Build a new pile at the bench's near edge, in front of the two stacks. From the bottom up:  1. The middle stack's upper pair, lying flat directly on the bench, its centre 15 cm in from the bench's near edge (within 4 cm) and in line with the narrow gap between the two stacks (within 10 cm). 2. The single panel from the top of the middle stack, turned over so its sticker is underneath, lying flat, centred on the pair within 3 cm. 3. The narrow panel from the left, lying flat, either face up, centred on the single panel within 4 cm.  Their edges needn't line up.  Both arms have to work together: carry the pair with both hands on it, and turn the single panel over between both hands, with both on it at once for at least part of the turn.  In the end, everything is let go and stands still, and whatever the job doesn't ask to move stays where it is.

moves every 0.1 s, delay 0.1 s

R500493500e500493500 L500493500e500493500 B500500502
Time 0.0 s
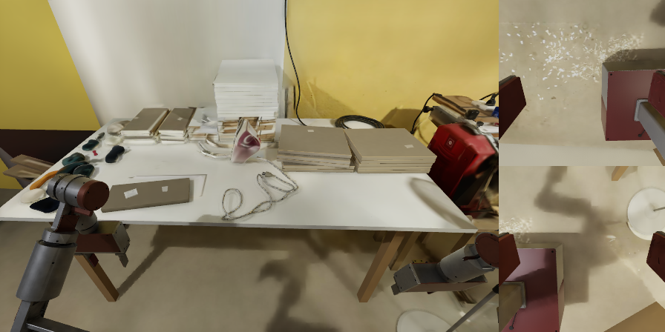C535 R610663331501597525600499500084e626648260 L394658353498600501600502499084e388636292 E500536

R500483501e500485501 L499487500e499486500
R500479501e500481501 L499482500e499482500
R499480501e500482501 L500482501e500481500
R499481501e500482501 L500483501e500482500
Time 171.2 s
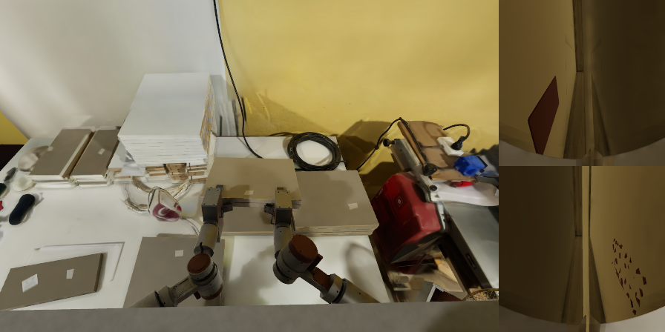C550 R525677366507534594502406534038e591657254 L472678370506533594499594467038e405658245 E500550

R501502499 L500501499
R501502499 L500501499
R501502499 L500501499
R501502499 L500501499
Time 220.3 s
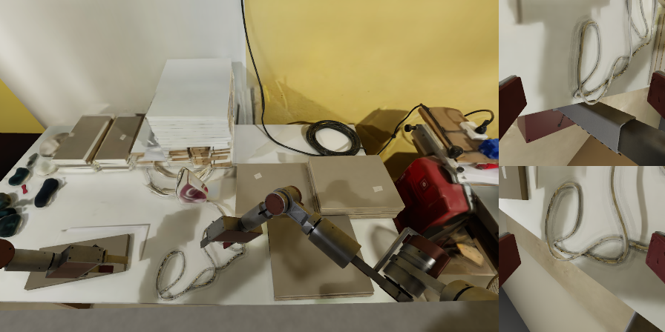C550 R463696328436576493574564521083e577643283 L390696313562576518576436510083e339634218 E500550

B501520500
B501520500
B501520500
B501520500
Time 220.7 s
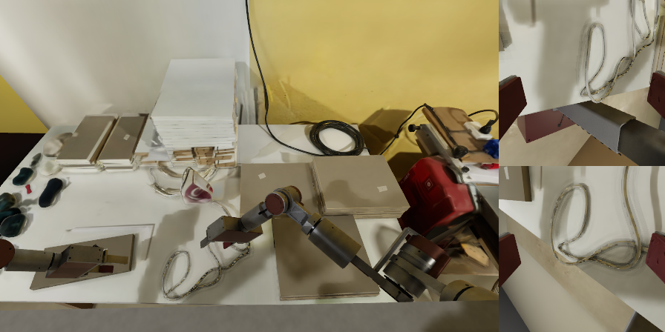C550 R468697327436576492574564521083e582644283 L394697311562576519576436510083e345635215 E500550

B501520500
B501520500
B502520500
B502520500
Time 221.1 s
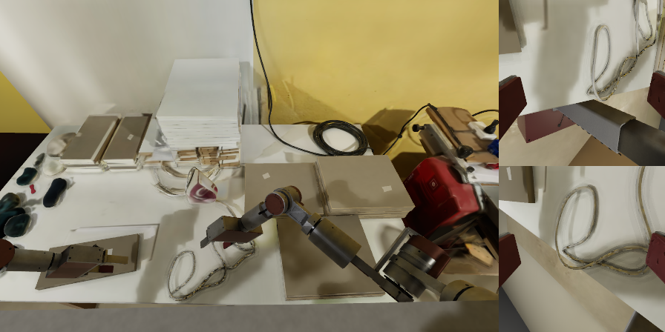C550 R464696328436576492574564521083e578644285 L390696313562576519576436510083e341634217 E500550

B502519500
B501519500
B501519500
B501520500
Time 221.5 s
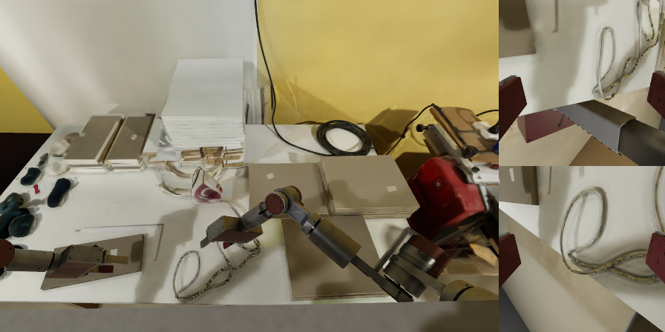C549 R467698329436576492574564521083e581645286 L393698314562576519576436510083e343635218 E500550

B501520500
B501520500
B501520500
B501520500
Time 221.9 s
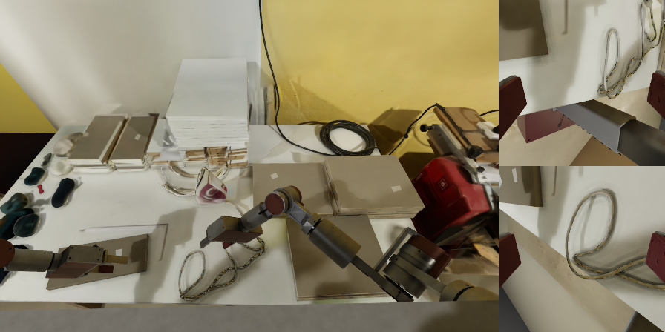C550 R465700326436576491573564522083e580647284 L392699309562576520576436512083e344637212 E500550

B501520500
B501520500
B502520500
B502520500
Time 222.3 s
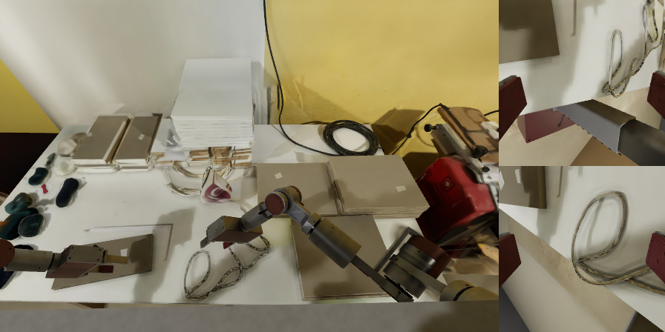C550 R465698326436576492574564521083e580646282 L392698310562576519576436510083e342636214 E500550

B502520500
B501520500
B501520500
B501519500
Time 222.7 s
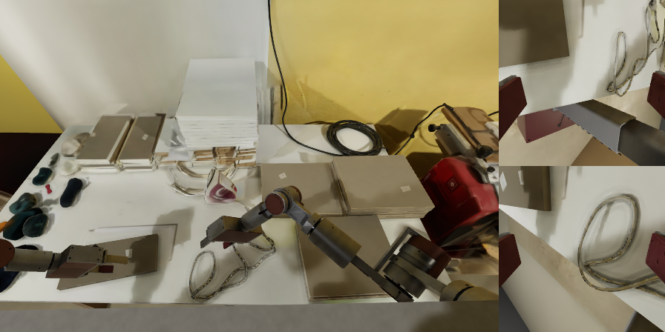C550 R464694326436576492574564521083e578641282 L390694310562576519576436510083e341631215 E500550

B501519500
B501519500
B501520500
B501520500
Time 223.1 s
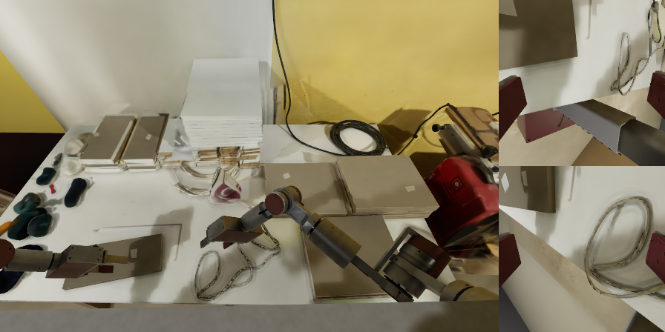C549 R466696330436576493574564521083e580643286 L392696315562576519576436510083e343634219 E500550

B501520500
B502520500
B502520500
B502520500
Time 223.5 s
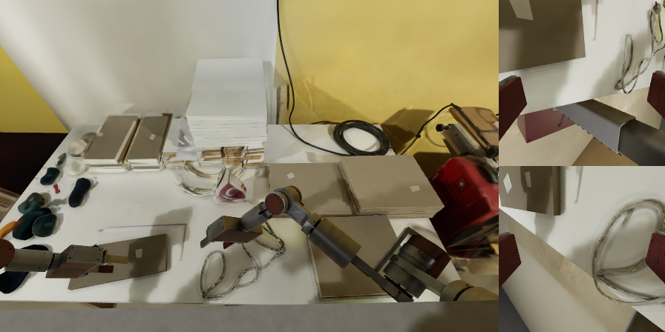C550 R464696330436576493574564520083e578643285 L390696315562576518576436510083e340634219 E500550

B501520500
B501520500
B501520500
B501520500
